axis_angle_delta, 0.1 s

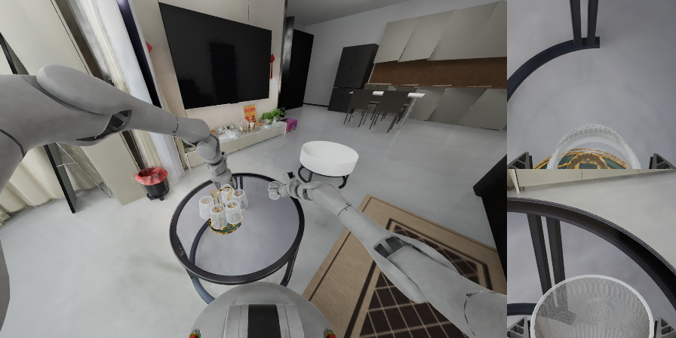R 758 -113 99, 75 35 -56, 42 -91 1, 85. L 675 177 172, 37 -5 -93, -8 -100 3, 80. Base. Camera 44 25 696, 84 0 -54, 0 -100 -1

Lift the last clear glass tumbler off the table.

right position: -0.3 0.1 3.4; rotation: 0.99 -0.13 -0.07 4.2; gripper: 7.0
left position: -0.5 0.3 1.6; rotation: 0.93 0.12 -0.35 0.4; gripper: 8.1
base: 0.0 0.0 0.0
